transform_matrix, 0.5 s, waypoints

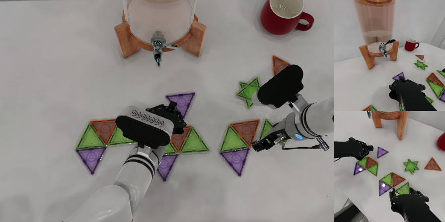R 327 -226 40, 8 16 -98, 53 -84 -9, 59. L 412 -25 53, 69 -37 -61, -47 -88 0, 0. Camera 169 14 928, 26 -3 -97, -11 -99 0
right matrix: 0.841 0.534 0.084 0.327 0.518 -0.841 0.157 -0.226 0.155 -0.088 -0.984 0.040; gripper: 0.059
left matrix: 0.541 -0.474 0.694 0.412 -0.292 -0.880 -0.374 -0.025 0.789 0.000 -0.615 0.053; gripper: 0.000

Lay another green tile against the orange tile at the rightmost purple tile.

right matrix: 0.833 0.537 0.131 0.327 0.512 -0.839 0.185 -0.223 0.209 -0.087 -0.974 0.026; gripper: 0.053
left matrix: 0.541 -0.475 0.694 0.412 -0.292 -0.880 -0.374 -0.025 0.789 -0.001 -0.615 0.053
